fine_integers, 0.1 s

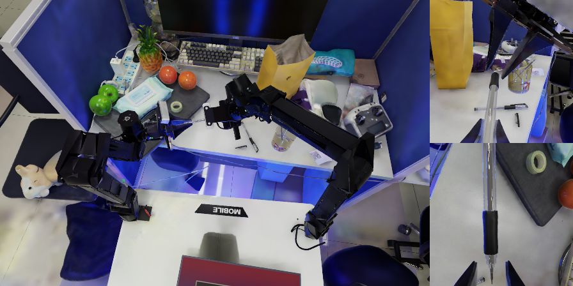R 310 27 182, 32 48 -82, 83 28 49, 21. L 275 136 177, 33 -94 0, -94 -33 2, 8. Camera -176 14 894, 47 3 -88, 9 -100 1
31001,2657,18199,16204,25084,9461,2120,27516,13573,17736,14545,-10164,14424,847

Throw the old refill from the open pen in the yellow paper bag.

31000,2656,18198,16204,25084,9460,0,27519,13575,17734,14549,-10160,14419,0
